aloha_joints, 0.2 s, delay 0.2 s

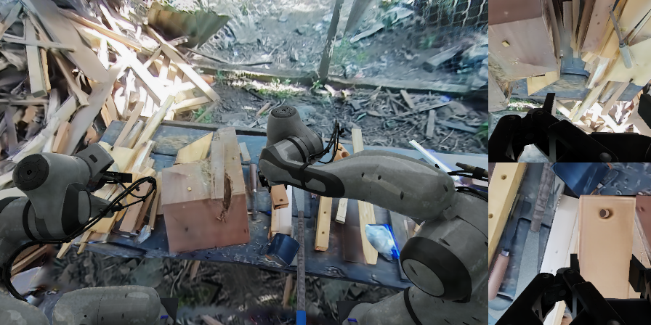R joints 20 3 16 -120 3 115 23, 407 -68 244, -15 -2 -99, -18 98 0, 53. L joints 4 -62 7 -160 4 127 7, 352 443 400, 48 1 -88, 1 100 2, 89. Camera -88 31 1159, 55 2 -83, 2 -100 -1
[0.061, -1.080, 0.126, -2.793, 0.061, 2.208, 0.120, 1.00, 0.352, 0.051, 0.283, -2.093, 0.059, 2.005, 0.402, 0.60]

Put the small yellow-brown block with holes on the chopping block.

[0.061, -1.080, 0.126, -2.793, 0.061, 2.208, 0.120, 1.00, 0.416, 0.321, 0.300, -1.732, -0.004, 1.886, 0.510, 0.14]
